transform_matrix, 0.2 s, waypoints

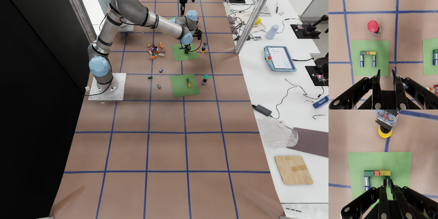R 595 -19 27, 0 0 -100, 14 -99 0, 15. L 560 298 133, 0 0 -100, -2 -100 0, 35. Camera 416 -1107 1033, 0 47 -88, 100 1 0
right matrix: 0.990 0.144 0.002 0.595 0.144 -0.990 0.001 -0.019 0.002 0.000 -1.000 0.027; gripper: 0.015
left matrix: 1.000 -0.018 0.002 0.560 -0.018 -1.000 0.003 0.298 0.002 -0.003 -1.000 0.133; gripper: 0.035

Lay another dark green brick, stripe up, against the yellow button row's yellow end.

right matrix: 0.990 0.144 0.004 0.597 0.144 -0.990 0.002 -0.020 0.005 -0.001 -1.000 0.022; gripper: 0.014
left matrix: 1.000 -0.018 0.002 0.560 -0.018 -1.000 0.003 0.298 0.002 -0.003 -1.000 0.132; gripper: 0.034
